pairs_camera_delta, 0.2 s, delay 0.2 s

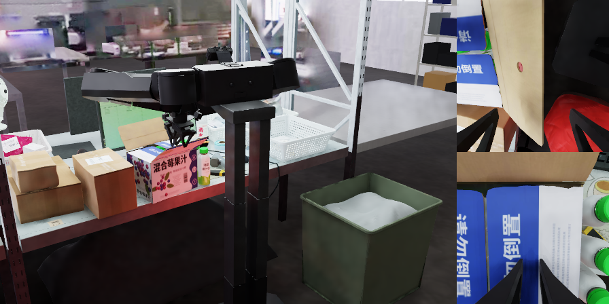R -244 -38 2051, -24 80 55, 71 -23 66, 19. L -198 -46 1832, -9 87 49, 66 42 -63, 80. Base. Camera 876, 0 -94 -34

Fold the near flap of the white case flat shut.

R: position x=+0 y=+0 z=+0 rotation rx=+0.1 ry=-0.1 rz=+0.0 grip=+1 | L: position x=-6 y=+18 z=+4 rotation rx=-1.9 ry=-1.9 rz=+0.0
